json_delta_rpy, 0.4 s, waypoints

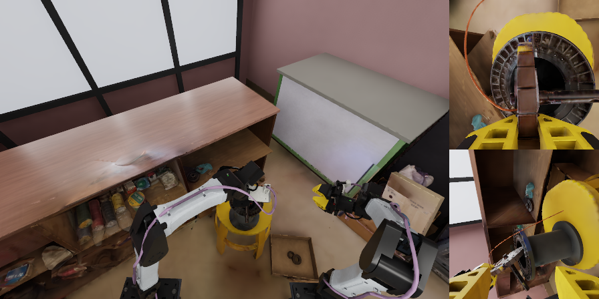R 323 -329 234, 56 75 -36, -22 -28 -93, 50. L 301 -42 252, 36 -29 -89, -92 4 -38, 12. Camera -79 33 940, 67 2 -74, 3 -100 0

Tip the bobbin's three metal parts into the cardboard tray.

{"right": {"position": {"x": 0.6, "y": 0.1, "z": 0.8}, "rotation": {"roll": 0.3, "pitch": -0.2, "yaw": 0.1}}, "left": {"position": {"x": 2.0, "y": -0.7, "z": -9.3}, "rotation": {"roll": -1.3, "pitch": -0.6, "yaw": 1.5}, "grip": 0.00}}
